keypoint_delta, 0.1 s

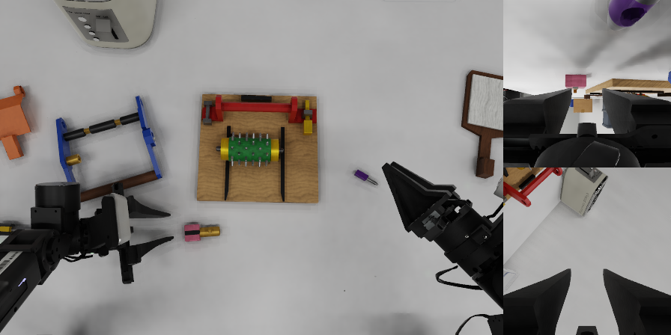R 180 490 115, -62 15 77, -51 -82 -26, 37. L -152 728 68, 84 52 16, -19 0 98, 37. Camera 759, 0 97 24, 100 0 0

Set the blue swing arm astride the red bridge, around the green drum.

R500500500502504501497496499 L489483522497507492495505503
